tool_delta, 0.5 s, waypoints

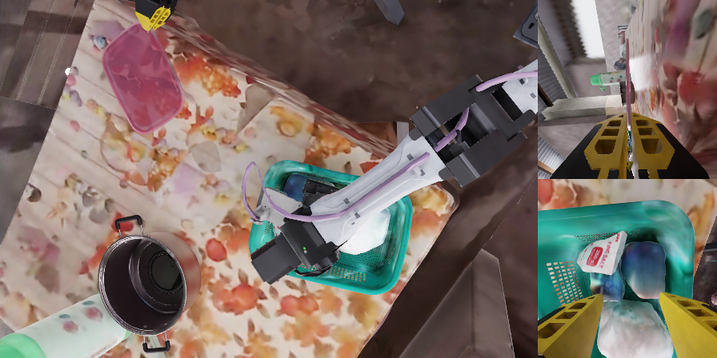R -250 822 -156, -33 94 2, 28 8 96, 70. L -603 824 213, -44 7 -90, 4 100 5, 2. Camera 696, -37 92 -11, 93 38 0

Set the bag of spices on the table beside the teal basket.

R498457495516494492501 L500500500500500500498
